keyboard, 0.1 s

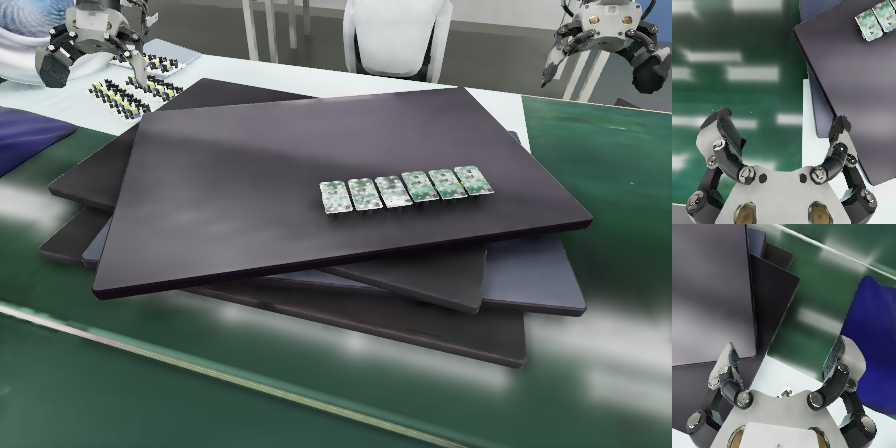R -340 256 545, 2 68 -73, -99 -8 -10, 120. L 357 235 517, -12 70 -71, -97 6 22, 120. Camera 364, 1 68 73, 100 -1 0

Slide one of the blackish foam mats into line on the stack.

R> a3 f4 s13 L> d1 f6 s1 q2 l1
